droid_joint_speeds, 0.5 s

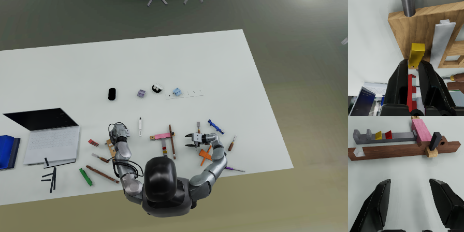R joints -58 -51 92 54 76 -50 69, 274 -132 36, 9 89 -46, 100 -9 3, 49. L joints -84 38 -113 74 -13 14 -67, 324 343 20, -11 49 -86, -98 -21 1, 12. Camera 24 -35 1083, 38 -3 -93, -7 -100 0

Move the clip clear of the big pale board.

[0.00, 0.00, 0.00, 0.00, 0.00, 0.00, 0.00, 0.39, -0.05, 0.07, -0.02, -0.20, 0.00, 0.14, 0.02, 1.00]
